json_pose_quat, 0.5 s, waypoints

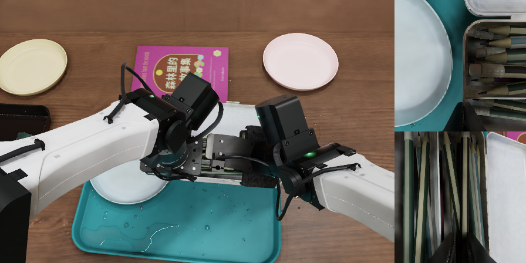R 333 -50 100, 47 45 -76, 87 -10 48, 11. L 312 62 91, 23 1 -97, -6 -100 -3, 2. Camera 1 -14 729, 52 5 -85, 4 -100 -4
{"right": {"position": [0.333, -0.050, 0.100], "rotation": [0.013, 0.656, 0.671, 0.345], "gripper": 0.011}, "left": {"position": [0.312, 0.062, 0.091], "rotation": [0.010, -0.993, 0.030, -0.115], "gripper": 0.002}}

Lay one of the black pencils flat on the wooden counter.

{"right": {"position": [0.334, -0.050, 0.102], "rotation": [0.014, 0.654, 0.671, 0.349]}, "left": {"gripper": 0.000}}
